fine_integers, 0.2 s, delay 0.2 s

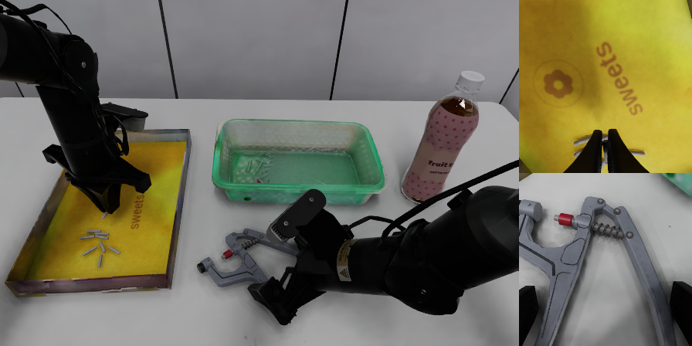R 284 -32 16, 44 54 -72, 77 -64 -1, 98. L 365 223 53, -3 1 -100, -37 -93 0, 3. Camera 15 2 445, 73 0 -68, 1 -100 1
28382,-3187,1604,-23955,-11147,-9640,9787,36461,22271,5320,-30796,5908,543,272

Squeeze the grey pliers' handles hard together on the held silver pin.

28386,-3183,1609,-23964,-11146,-9653,9920,36909,22101,6473,-30849,5816,153,0
